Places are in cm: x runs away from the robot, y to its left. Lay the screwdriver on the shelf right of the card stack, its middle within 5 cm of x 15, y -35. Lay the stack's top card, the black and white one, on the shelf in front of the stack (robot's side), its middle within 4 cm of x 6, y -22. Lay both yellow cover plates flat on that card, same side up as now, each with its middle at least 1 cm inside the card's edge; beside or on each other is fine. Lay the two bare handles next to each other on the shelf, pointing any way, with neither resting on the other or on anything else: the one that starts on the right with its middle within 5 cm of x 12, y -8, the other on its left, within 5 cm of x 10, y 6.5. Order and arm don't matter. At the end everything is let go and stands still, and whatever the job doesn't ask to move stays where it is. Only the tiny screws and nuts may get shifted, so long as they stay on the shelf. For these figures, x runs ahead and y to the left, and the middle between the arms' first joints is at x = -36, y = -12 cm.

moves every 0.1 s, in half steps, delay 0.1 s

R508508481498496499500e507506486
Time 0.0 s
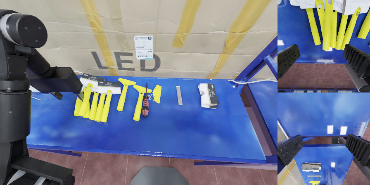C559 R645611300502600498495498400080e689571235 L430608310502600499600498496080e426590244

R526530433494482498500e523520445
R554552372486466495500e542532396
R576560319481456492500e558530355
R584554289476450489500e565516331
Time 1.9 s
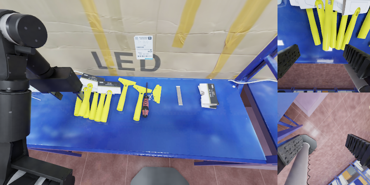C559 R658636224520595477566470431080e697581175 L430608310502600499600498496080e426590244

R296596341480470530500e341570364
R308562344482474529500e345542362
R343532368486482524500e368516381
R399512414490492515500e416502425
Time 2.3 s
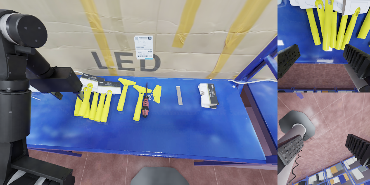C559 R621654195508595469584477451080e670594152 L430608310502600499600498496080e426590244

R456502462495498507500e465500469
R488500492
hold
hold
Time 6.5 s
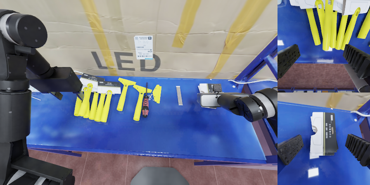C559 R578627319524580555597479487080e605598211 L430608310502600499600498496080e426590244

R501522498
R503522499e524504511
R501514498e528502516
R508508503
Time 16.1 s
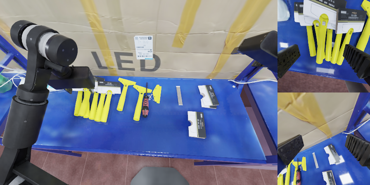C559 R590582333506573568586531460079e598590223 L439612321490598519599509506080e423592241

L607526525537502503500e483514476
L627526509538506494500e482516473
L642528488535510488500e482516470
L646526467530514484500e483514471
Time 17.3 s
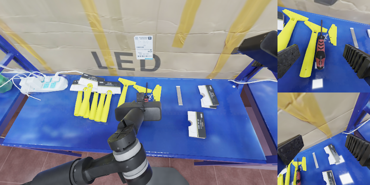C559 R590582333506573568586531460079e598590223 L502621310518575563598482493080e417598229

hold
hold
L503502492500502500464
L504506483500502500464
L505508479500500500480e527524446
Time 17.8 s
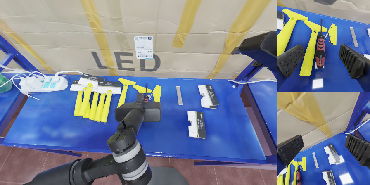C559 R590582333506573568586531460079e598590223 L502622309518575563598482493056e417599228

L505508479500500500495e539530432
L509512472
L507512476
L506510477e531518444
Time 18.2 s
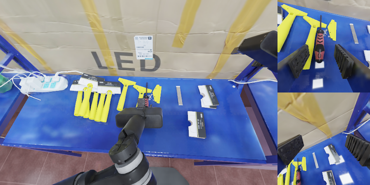C559 R590582333506573568586531460079e598590223 L503623304518575563598483492045e422602218

L505510479e542520432
L508516474
L506514477
L505514482e524508451
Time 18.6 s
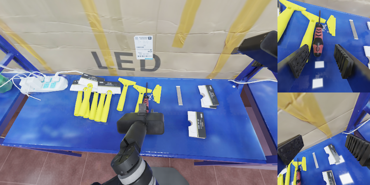C559 R590582333506573568586531460079e598590223 L504625300518575563598482492045e426605208

L504516483498502499500e532510442
L503522485
L500524493
L499522497e517502468
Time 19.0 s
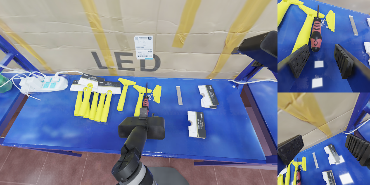C559 R590582333506573568586531460079e598590223 L505628298520575563598481491045e430606200

L499522497e524502465
L501516496
L499512497
L500514500
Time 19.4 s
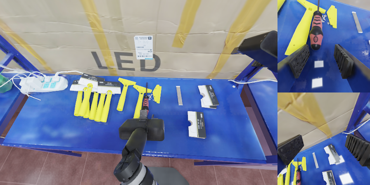C559 R590582333506573568586531460079e598590223 L505632297520575563598481492045e432607195

L500514500e515500481
L498514499e517500478
L499514497
L500512500
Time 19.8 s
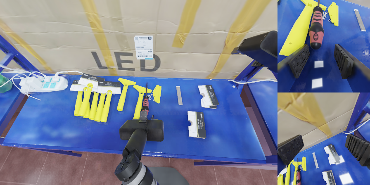C559 R590582333506573568586531460079e598590223 L505635297520575563598481492045e433607193

L502506504
L503502507
L504498508
L505498506
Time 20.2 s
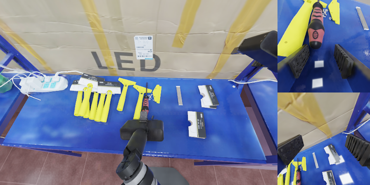C559 R590582333506573568586531460079e598590223 L505636298520575563598482491045e434607193

L507500505
L506500502e515500496
L506498502e515500496
L506500502
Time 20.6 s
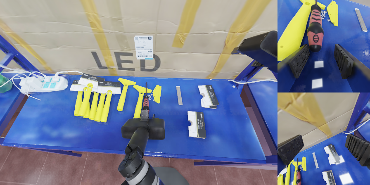C559 R590582333506573568586531460079e598590223 L506636299520575563598481492045e435607193

L505500503
L503500502
L503500499
L504500501
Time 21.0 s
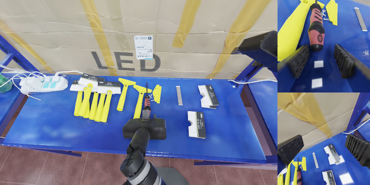C559 R590582333506573568586531460079e598590223 L507636299520575563598481492045e437607193

L504500501
L504500501
L504500501
L506500502
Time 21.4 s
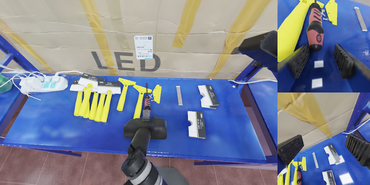C559 R590582333506573568586531460079e598590223 L508636299519575563598482492045e437607193

L506498502
L504498501
hold
hold
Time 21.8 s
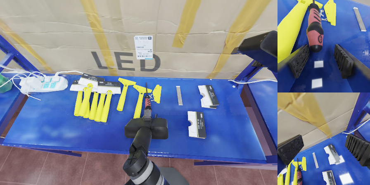C559 R590582333506573568586531460079e598590223 L509636299520575563598481492045e438607193

hold
hold
hold
L497500508500494500500
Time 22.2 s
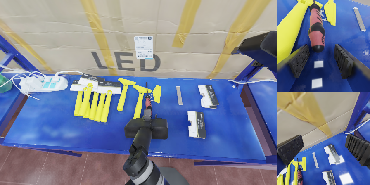C559 R590582333506573568586531460079e598590223 L509636299520575563598481492045e438607194

L490502515499490502500
L493500522500488500500
L496498524500488500500
L497500522500490500500e505498528
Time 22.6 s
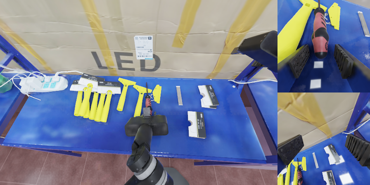C559 R590582333506573568586531460079e598590223 L508636302515575564598482499045e441606195

L497498525500492500500e495498533
L499498523
L500498522
L499500516
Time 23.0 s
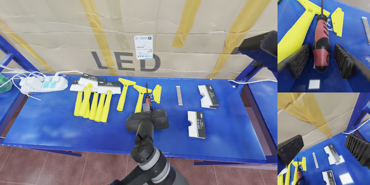C559 R590582333506573568586531460079e598590223 L507636307512576564598482503045e442606200

L499500512e486498520
L500500507500500500494e485500514
L498498503502502501494
L500500500502500501487
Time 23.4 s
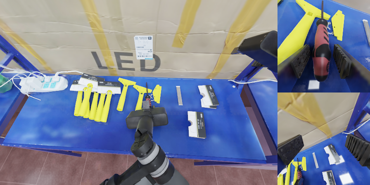C559 R590582333506573568586531460079e598590223 L507636309512576564598482504041e441606203

L500502500500500500487
L500500500500500500487
L500500500500500500487
L501500498500500500494
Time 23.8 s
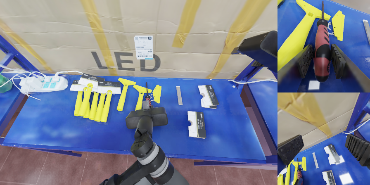C559 R590582333506573568586531460079e598590223 L507636309511575565598482504032e441606203

L500500500500500500494
L500496500500500500494
L500490500500500500504
L500484500500506500500
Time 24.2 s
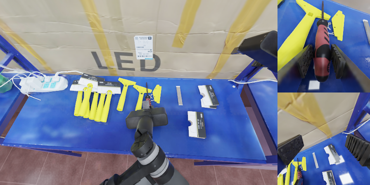C559 R590582333506573568586531460079e598590223 L507636309511575565598482504032e440606203

L502478501500510500500
L499476502500510500500
L499476502501512498500
L499476502501512498500
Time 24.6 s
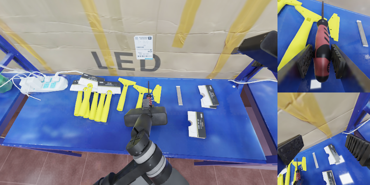C559 R590582333506573568586531460079e598590223 L507632309516576563598482497032e438606205

L497478501502510501500
L500478500502510501500
L502478501500512500500
L501476503500512500500
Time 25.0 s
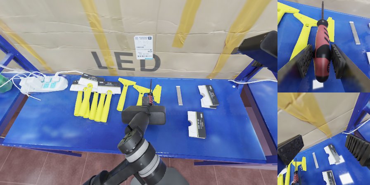C559 R590582333506573568586531460079e598590223 L507627309522575562598482488032e435605208

L499476502500510500500
L499486502
L499494502e506500495
Le507502493
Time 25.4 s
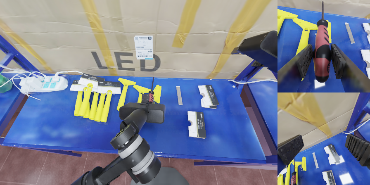C559 R590582333506573568586531460079e598590223 L507624309525575561597482482032e433605211

hold
hold
hold
L522504500500504500500e508498506
L580510499498518499500e531494526
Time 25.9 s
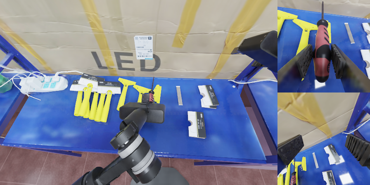C559 R590582333506573568586531460079e598590223 L507623309525575561597482482032e433605210

L650514496498532496500e557486551
L701512490499542497500e581474570
L724506481501550498500e596462583
L723502471501550498500e600450583
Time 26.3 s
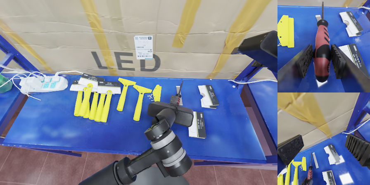C559 R590582333506573568586531460079e598590223 L542628306541576550588480458032e446601221

L704496468502546501500e598442579
L668488470503538502500e589440568
L624486478506528502500e570450550
L572488487504518501500e543466529
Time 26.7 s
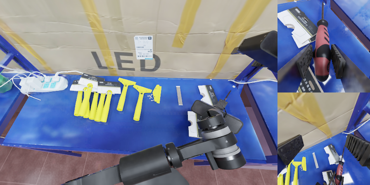C559 R590582333506573568586531460079e598590223 L581628299555575536571481432032e464591236

L525496495502506501500e516486511
L507498500
hold
hold
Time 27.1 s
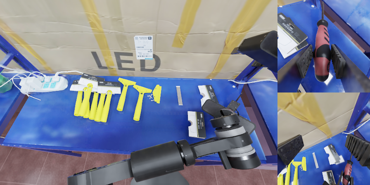C559 R590582333506573568586531460079e598590223 L587627298557575534567482428032e468587239

hold
L500508500
L500518500
L498524499e513512470
L498524499e515512464
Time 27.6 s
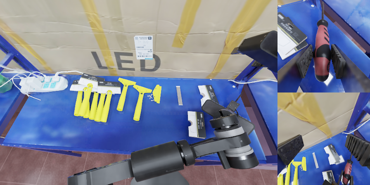C559 R590582333506573568586531460079e598590223 L588629299557575534567483428032e469587238

L503524495
L501524498
L498522499
L498518499e509506480
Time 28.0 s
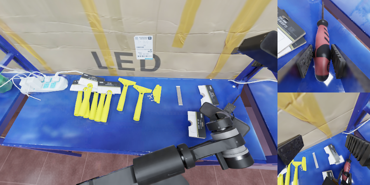C559 R590582333506573568586531460079e598590223 L588633298557575534567482428032e470589234

L498512499e512506479
L502508497
L501504498500500500514
L500502500500500500513
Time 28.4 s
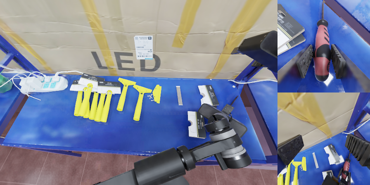C559 R590582333506573568586531460079e598590223 L588636299557575534567482428037e471590231

hold
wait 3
L500494500
L500490500
L501484498
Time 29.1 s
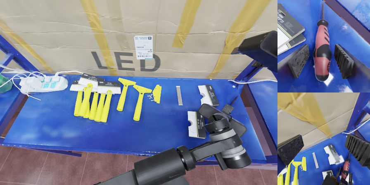C559 R590582333506573568586531460079e598590223 L588636298557575534567482428046e471590231

L500478500
L500478500
L500478500
L502478501500500500534
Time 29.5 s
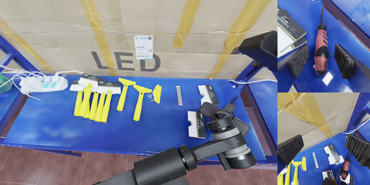C559 R590582333506573568586531460079e598590223 L587632298556575534567482428046e471590231

L502476501500500500534
L502476501500500500518
L502476501
L500486500
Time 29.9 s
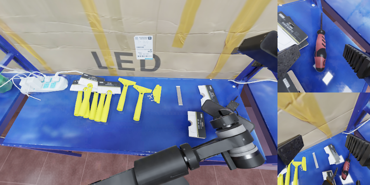C559 R590582333506573568586531460079e598590223 L587627298556575534567482428080e472589232

L500496500
hold
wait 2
L488502507499498502500e497500501
L453504526495490507500e489504502
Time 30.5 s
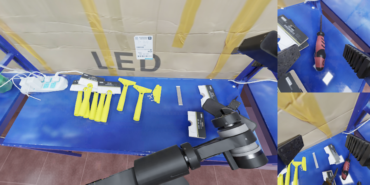C559 R590582333506573568586531460079e598590223 L587626298556575534567482428080e472589233

L406506549491480513500e477508501
L362506563489472516500e468514500
L325506567486466520500e461516497
L300504562483462522500e458516498
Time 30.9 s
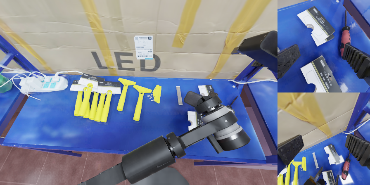C559 R590582333506573568586531460079e598590223 L564627309542583536580485441080e467591233

L286500550481460524500e457514499
L286494533481462521500e455514498
L302490517483464518500e459512496
L326488502484466516500e463510497
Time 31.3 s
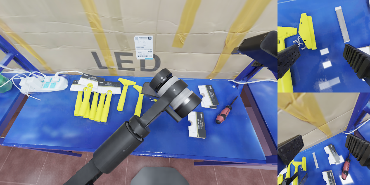C559 R590582333506573568586531460079e598590223 L519627317516593531595494468080e459594233

L371490494488474511500e472506498
L421492495493486507500e484504499
L472498498e494502498
L494500501
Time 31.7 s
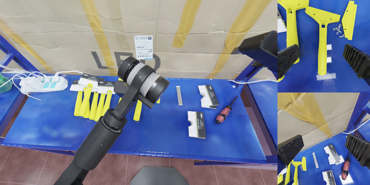C559 R590582333506573568586531460079e598590223 L496625316505597525599499484080e454595232

hold
hold
hold
L501508503500500500492
L504516505500502500492
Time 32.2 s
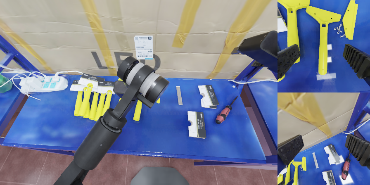C559 R590582333506573568586531460079e598590223 L495625316505597525599500484080e454595232

L502520504500502500484e459500518
L501522503500502500484e450500524
L491520506501502503484
L496520502500500500484
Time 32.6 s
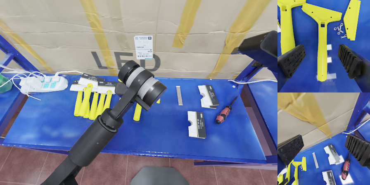C559 R590582333506573568586531460079e598590223 L496629317505597525598499482057e447595235

L499520502500500500489e472500510
L500522500500500500494e465498515
L494522501
L496520499
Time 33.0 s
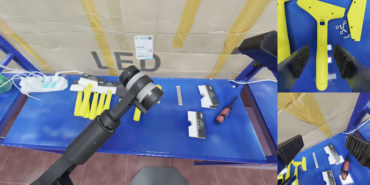C559 R590582333506573568586531460079e598590223 L496633318506596526598499482044e443595236

L498518499
L500516500e479496512
L498512499e475494515
L494508501
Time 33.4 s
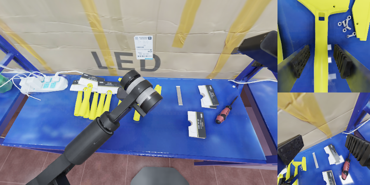C559 R590582333506573568586531460079e598590223 L497637317506597525598498482043e440595236

L497504501499500502492
L500502500499500502492
L502500501500500500484
L500500500500500500484
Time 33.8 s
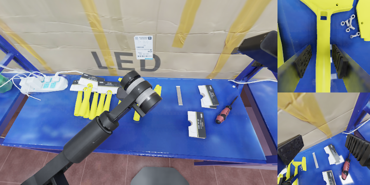C559 R590582333506573568586531460079e598590223 L496638318505597525598499482033e439595237

L499500502500500500484
L500500500500500500486
L500500500500500500487
L500500500500500500492
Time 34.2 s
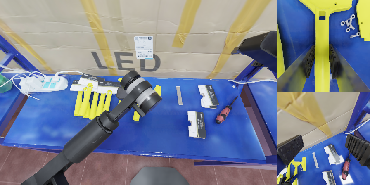C559 R590582333506573568586531460079e598590223 L496638318505597525598499482024e439595237

L500500500500500500492
L501496496500500500492
L500492493
L500488490
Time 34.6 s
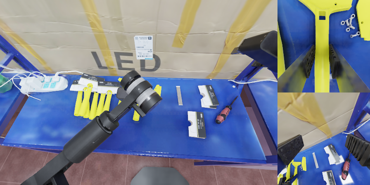C559 R590582333506573568586531460079e598590223 L496637317505597525598500482024e438595237

L500484486e482498505
L501482488e482496509
L496480495
L498476499501516498490
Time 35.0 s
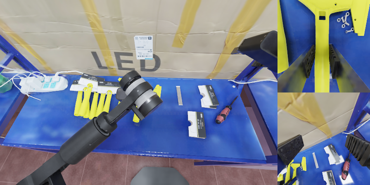C559 R590582333506573568586531460079e598590223 L496634314505597525598499482024e436594238

L501476498501532498490
L496486502502518501490
L496498502
L500500500
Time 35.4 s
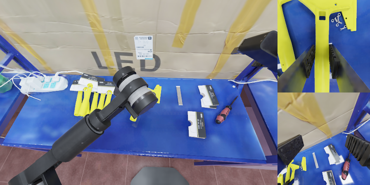C559 R590582333506573568586531460079e598590223 L496630314509597524595499469024e433593241

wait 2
L534498489500522500490e500492514
L607498457500570500490e499476540
L641502425500598500490e498464559
L605506429502578501490e499468548
